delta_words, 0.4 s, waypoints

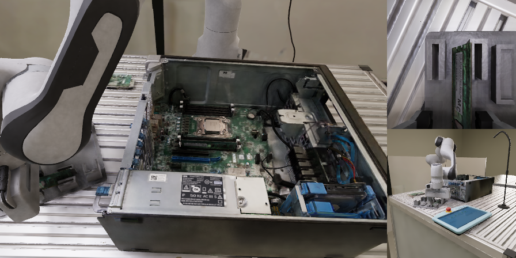R -305 448 248, 0 100 0, -42 0 91, 40. Camera 478, 3 73 68, 100 -5 0

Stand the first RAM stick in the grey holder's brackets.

R right 0 tipaway 0 close 40
